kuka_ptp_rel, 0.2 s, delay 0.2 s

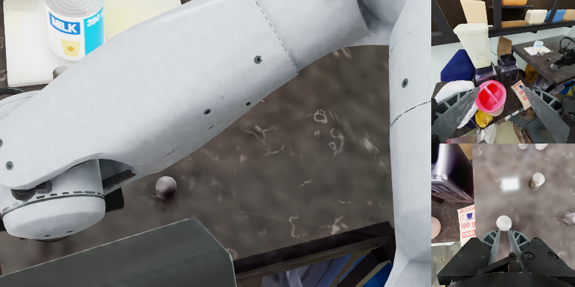R joints -168 66 146 -119 166 -16 -63, 337 -37 21, 28 -4 -96, -12 -99 0, 13. L joints -2 54 5 -128 -62 25 -45, 255 393 204, 75 -33 -58, -40 -91 0, 83. Camera -3 6 692, 47 -32 -82, -38 -92 13

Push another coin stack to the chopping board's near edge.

R: PTP_REL {A1 0.06, A2 -0.10, A3 0.06, A4 2.12, A5 0.14, A6 2.21, A7 0.45}
R: GRIP(11.9)
